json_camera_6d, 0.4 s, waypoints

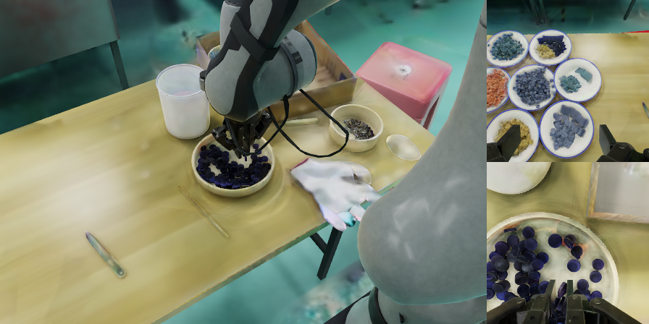R -2 -25 892, -1 64 76, 88 -35 31, 16. L -517 86 313, -25 25 94, 85 -40 34, 88. Camera 702, 1 -65 -76
{"right": {"position": [-0.002, -0.025, 0.892], "rotation": [-0.468, -0.678, 0.567, 0.884, -0.353, 0.307], "gripper": 0.016}, "left": {"position": [-0.517, 0.086, 0.313], "rotation": [-0.461, -0.881, 0.107, 0.851, -0.404, 0.335], "gripper": 0.088}}

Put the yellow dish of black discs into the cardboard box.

{"right": {"position": [-0.007, -0.024, 0.905], "rotation": [-0.470, -0.676, 0.567, 0.883, -0.352, 0.311], "gripper": 0.000}, "left": {"position": [-0.517, 0.086, 0.313], "rotation": [-0.461, -0.881, 0.107, 0.851, -0.404, 0.335], "gripper": 0.088}}
